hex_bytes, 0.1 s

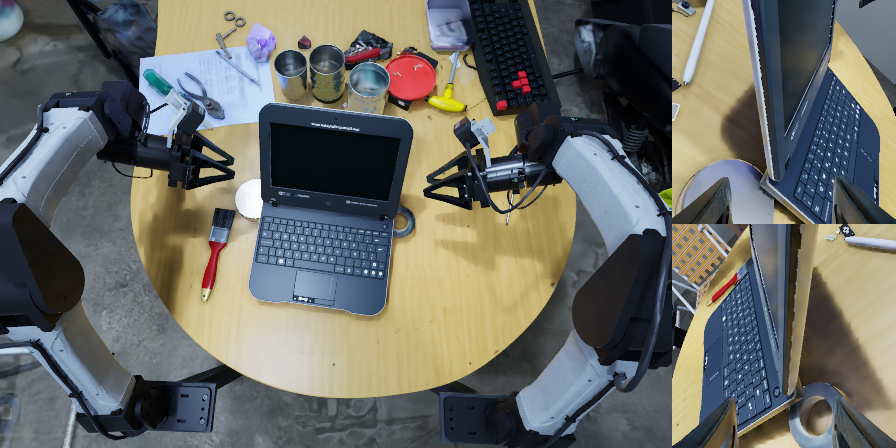R 172 588 236, -90 43 0, 29 61 74, 49. L -196 585 271, 91 42 -2, 25 -57 -78, 49. Camera 723, 0 96 27, 100 0 0

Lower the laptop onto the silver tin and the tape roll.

8037FB8038008008007D27FA8018048008008007DD
